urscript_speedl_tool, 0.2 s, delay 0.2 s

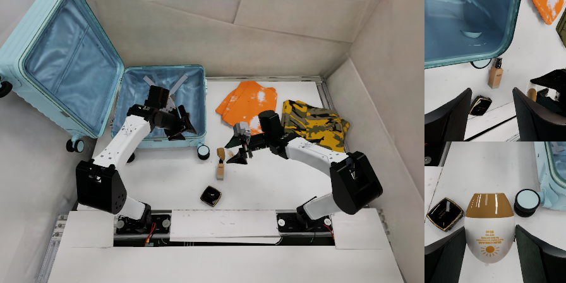R 57 784 423, -95 30 -10, -10 1 100, 61. L -101 751 495, 47 79 39, 82 -56 13, 54. Camera 927, -1 85 52, 100 1 0

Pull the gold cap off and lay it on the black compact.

speedl(in_tool([0.000, 0.000, 0.000, 0.00, 0.00, 0.00]), a=5) # right
rq_move(128) # right
speedl(in_tool([-0.126, 0.026, -0.008, -0.20, -0.01, -0.16]), a=5) # left
rq_move(107) # left
